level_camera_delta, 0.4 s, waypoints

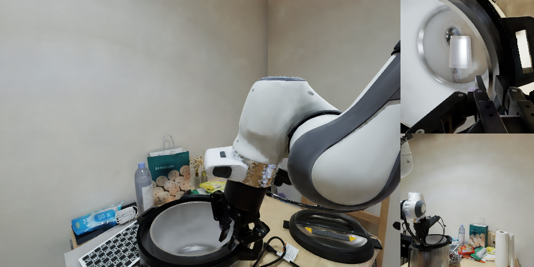R 46 298 383, -23 95 21, 68 31 -66, 20. Camera 535, -1 16 99, 100 5 0

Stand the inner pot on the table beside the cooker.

R500512503499500497497
